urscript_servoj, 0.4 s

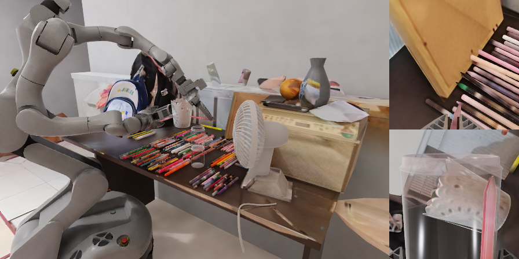R joints -82 6 15 -124 51 -57 30, 420 -20 139, 69 72 -10, 22 -34 -91, 82. L joints -46 7 120 -72 -128 21 27, 673 -134 124, 53 -33 -78, -53 -85 0, 6. Camera 2 -1239 469, 44 85 -31, 89 -46 0
servoj([-1.4295, 0.0985, 0.2567, -2.1716, 0.8926, -1.0001, 0.5252]) # right
rq_move(80) # right
servoj([-0.7981, 0.1286, 2.1008, -1.2627, -2.2394, 0.3592, 0.4662]) # left
rq_move(242) # left

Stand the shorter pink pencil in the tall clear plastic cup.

rq_move(91) # right
servoj([-0.8624, 0.2098, 1.9735, -1.5721, -2.2060, 0.4201, 0.5724]) # left
rq_move(245) # left
